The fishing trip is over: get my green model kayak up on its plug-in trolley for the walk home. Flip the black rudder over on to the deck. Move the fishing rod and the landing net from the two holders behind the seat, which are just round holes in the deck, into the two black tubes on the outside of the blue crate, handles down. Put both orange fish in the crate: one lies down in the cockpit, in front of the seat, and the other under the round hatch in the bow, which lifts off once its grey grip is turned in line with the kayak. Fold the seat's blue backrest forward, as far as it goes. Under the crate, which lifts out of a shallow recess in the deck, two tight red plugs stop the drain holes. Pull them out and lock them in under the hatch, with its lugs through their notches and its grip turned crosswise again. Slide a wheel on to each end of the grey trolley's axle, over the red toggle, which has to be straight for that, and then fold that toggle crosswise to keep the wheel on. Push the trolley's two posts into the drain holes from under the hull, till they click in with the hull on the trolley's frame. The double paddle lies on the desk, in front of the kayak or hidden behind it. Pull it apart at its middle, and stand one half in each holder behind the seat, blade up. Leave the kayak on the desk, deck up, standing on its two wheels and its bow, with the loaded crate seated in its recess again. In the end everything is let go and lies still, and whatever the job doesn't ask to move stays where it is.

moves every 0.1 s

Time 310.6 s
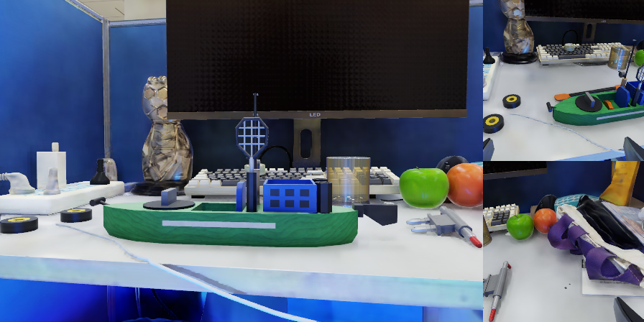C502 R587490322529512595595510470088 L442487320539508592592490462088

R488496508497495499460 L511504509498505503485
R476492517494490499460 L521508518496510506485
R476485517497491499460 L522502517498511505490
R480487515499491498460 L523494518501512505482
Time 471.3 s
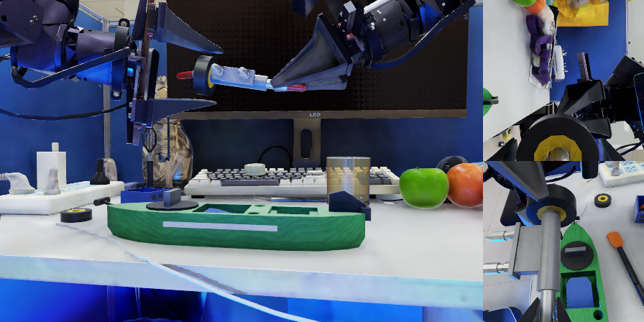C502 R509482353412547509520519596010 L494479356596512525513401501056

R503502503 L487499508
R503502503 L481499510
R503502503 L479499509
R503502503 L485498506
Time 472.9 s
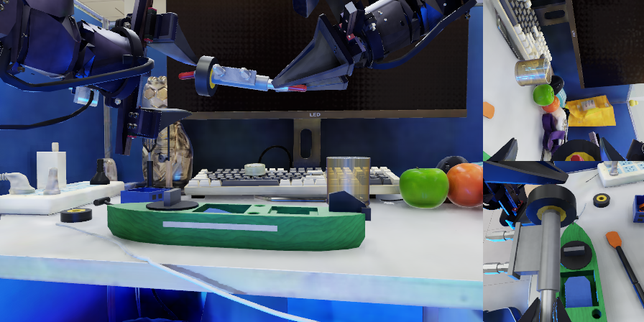C502 R509482354412547509520519596010 L486482362558510581516401501056

R501502501 L492500505500496500500
R501502501 L494501504500497500500
R501502501 L494501504500497500500
R501501501 L494501504500497500500
R501501501 L494501504
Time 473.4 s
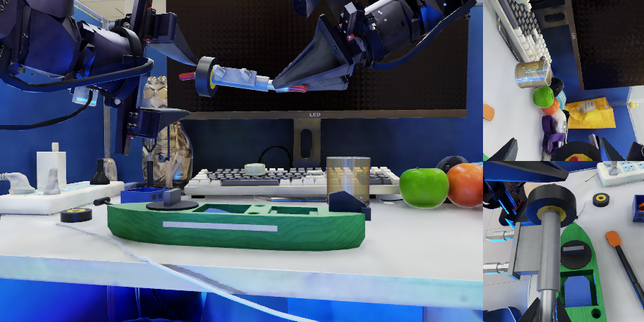C502 R509482354412547510520519596010 L486482362558510581516401501056

L494501503
L495501503
L497500501
L498500501
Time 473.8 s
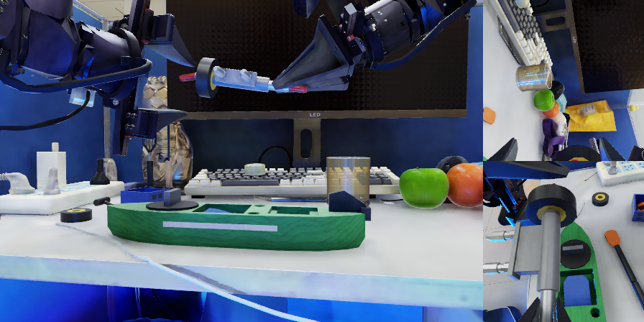C502 R510482354413548510521518596010 L485482362556510582516401501056

L498500501
L498500501
L498500501
L498500501
L498500501
hold
L496504499
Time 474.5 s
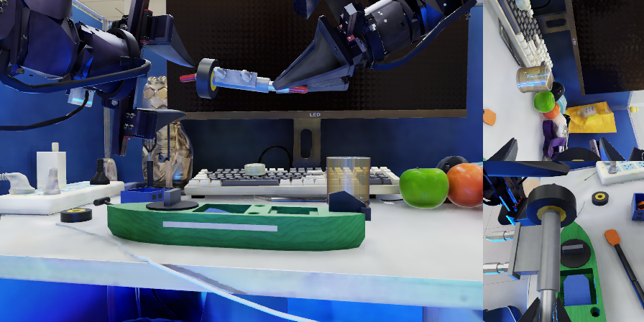C502 R510482354413548510521518596010 L484482363556510583516401501056

L494508498500498501500
L495511498
L498512499
L499514500
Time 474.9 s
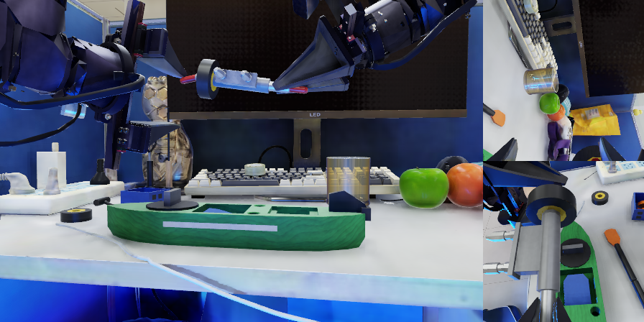C502 R510482354413548510521519596010 L483486362554511583517401502056

L498515500
L499511499
L500505499
L506500498
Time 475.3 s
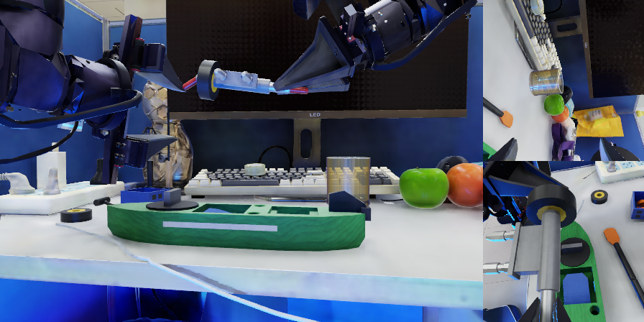C502 R510483354413548510522518596010 L482489362553511584517401502056

L510502497
L510502497
L511501497
L511500497
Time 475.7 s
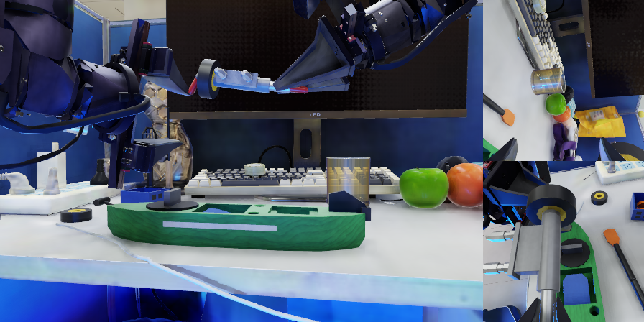C502 R510482354413548510521518596010 L484491362553512584517402503056

L511501497
L507503498
L505504498
L504504498
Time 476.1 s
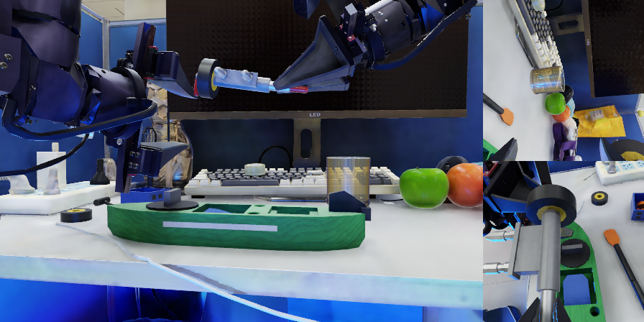C502 R510482354413548510521518596010 L485491362553510584517401502056

L504503497
L504503497
L504503497
L504503497
L504503497
L505503497
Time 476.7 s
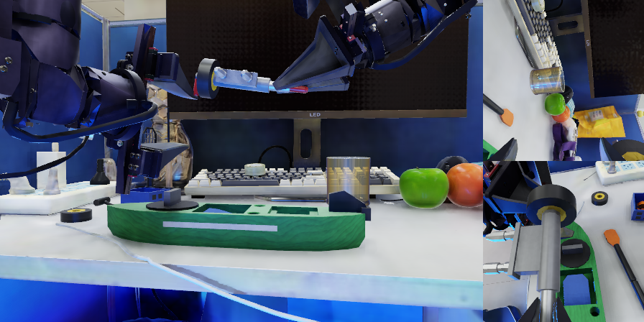C502 R510482354413548510521518596010 L485492362552510585517401501056

L504502497
L504502497
L504502497
L503502497
L504502497
L504502497
L504502498
L504502498
L504502497
L504502497
L504502497
L504502498
L504502497
L504502497
L504502498
L493498494
L483495491499503500500
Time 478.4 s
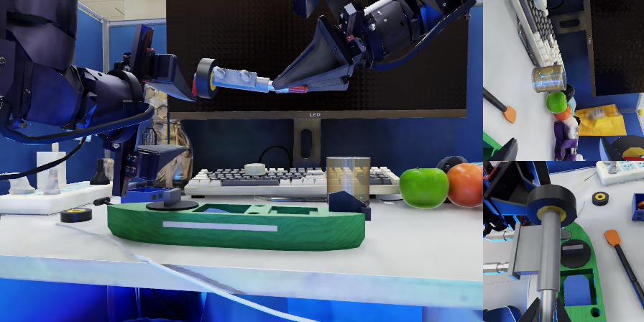C502 R509482354413548510521518596010 L484492360554511583517401502056

R501499502510493498491 L476489484
R501498505520487495491 L474485479501501501500
R501498505526484492491 L482485483505508510500
R501500504527483491491 L488486491509515518500
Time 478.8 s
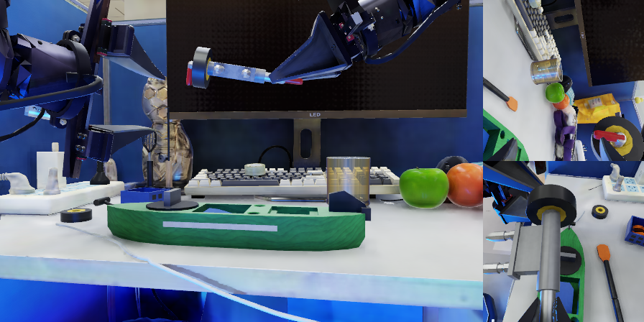C502 R509480355413548508508498600010 L477487354557511581520402499056

R502501504527483490491 L491487496511519523495
R503503504527483490491 L493485498513520524495
R503503504527483490491 L495484498513520524493
R502502504527483490491 L495485498513520524500
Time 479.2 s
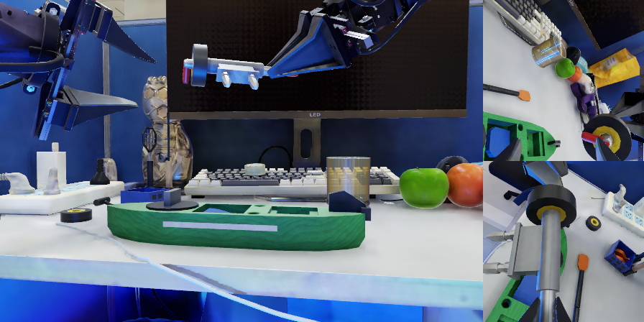C502 R508478356416553507485464592010 L474482353572518567543412479050

R502502505527483490491 L497487498512520524495
R502502505527483490491 L499489498512520525500
R503502505527483489491 L504492497512521525495
R503502505527483489491 L508493498512521524500
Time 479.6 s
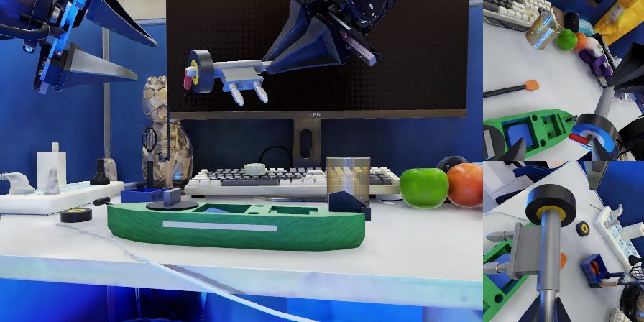C502 R507476358420559509459435564010 L474476353580534549558435450044

R503502505527483490491 L518499498512520524495
R503502505527483490491 L526501498512520524500
R503502506528483490491 L530503499512520525500
R502502506528483490491 L529504501513519525500
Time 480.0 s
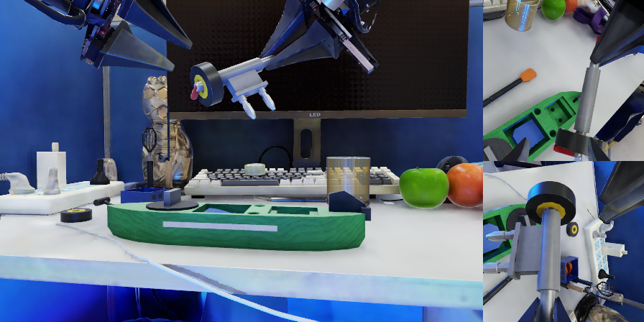C502 R507475359422562512442423527010 L485475353579551533556461427040

R503501506528484490491 L529504501513519525494
R503499507529484490491 L529504501513519525494
R504499506519490492491 L516503501508512516500
R504501503509496495491 L502504500503505508500
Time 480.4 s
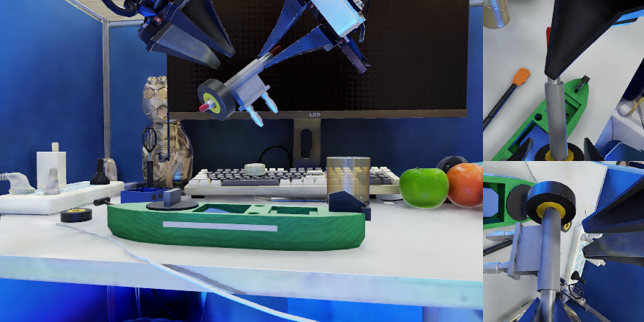C502 R506474360425564516435424494010 L495476353572565524545483412035

R504503502502500497491 L495502501
R504504501500501497491 L496499503
R504504501500502497491 L497498502
R504504501499502497491 L497497502
R505504502499502497491 L497498502
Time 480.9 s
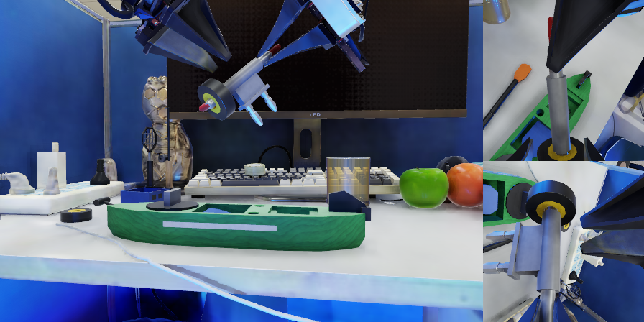C502 R506474360425564516435425493010 L494477353571566524545483412035

R505504502499502497491 L497498502
R505505501499502497491 L497498502
R505506501499502497491 L497498502
R505506501499502497491 L497498502
R505507501499502497491 L497498502
R505506502499502497491 L498498502
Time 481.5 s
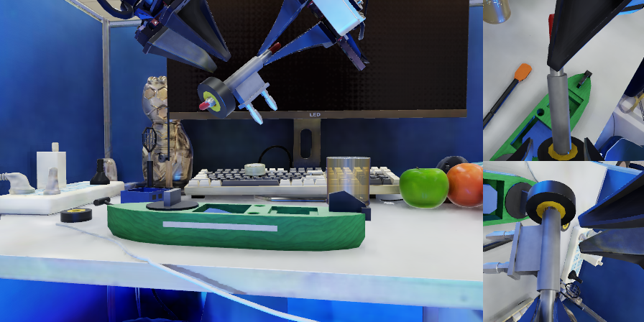C502 R506473360425564516435425493010 L494477353571566524545483413035

R505506502499502497491 L498498502
R505506502499502497491 L499497501
R505506502499502497491 L499498501
R505505502499502497491 L499498501
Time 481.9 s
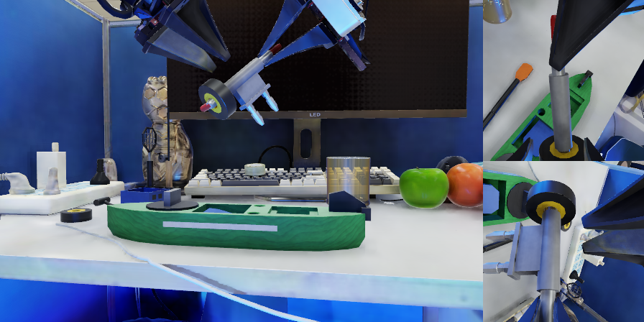C502 R507474361425564517434425493010 L494476353571566524546483413035

R504504501 L499498501
R503503501 L499498501
R503502501 L499498501
R502502501 L499498501
R502502501
R502502501
R502502501
R502502501
R502502500
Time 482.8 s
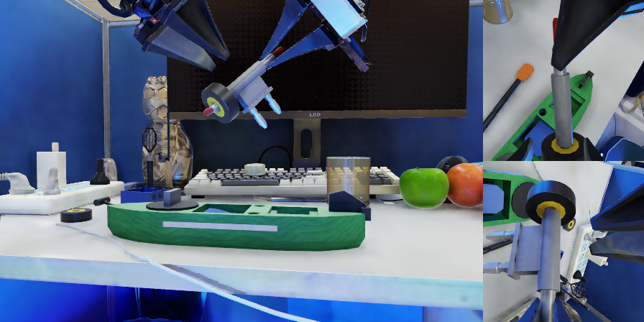C502 R507475361426565517433426494010 L494476354571566525546484413035

hold
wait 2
L508506502500498499500
L515511503501497499500
L516512503500497499500
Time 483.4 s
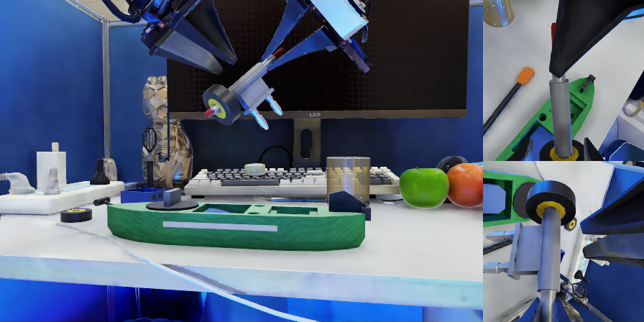C502 R507475361427566517433426494010 L497478354570566527547485413035

L513512504499497499500
L511511504499497499500
L511511503
L510509502
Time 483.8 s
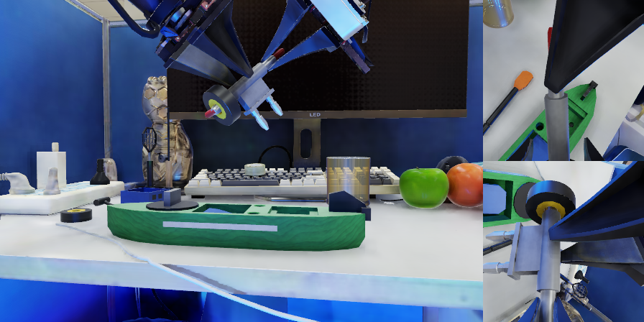C502 R507475361427566517433426494010 L500480355570565528549485414035

L508508502
L507508502
L507508502
L507508502
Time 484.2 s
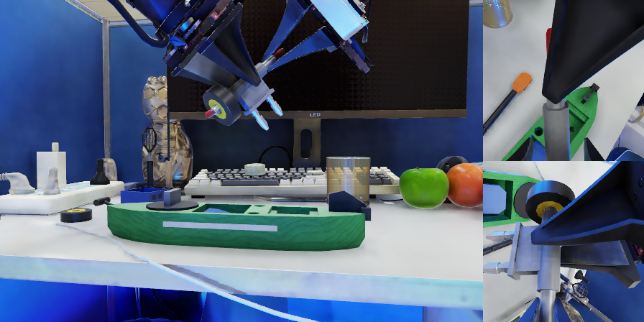C502 R507475361427566517433426495010 L502483356570565529549484414035

L507507502
L505505501500499500466
L503503500500499500466
L502501500500499500479
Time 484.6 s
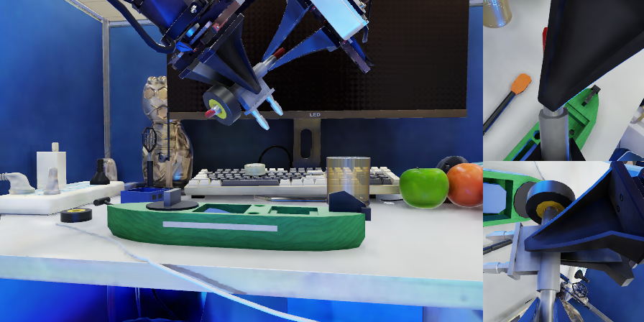C502 R508475361427566517433426494010 L504484357570565529549485414015

L501501500499499500486
L501502500499499500486
L501502500499499500486
hold
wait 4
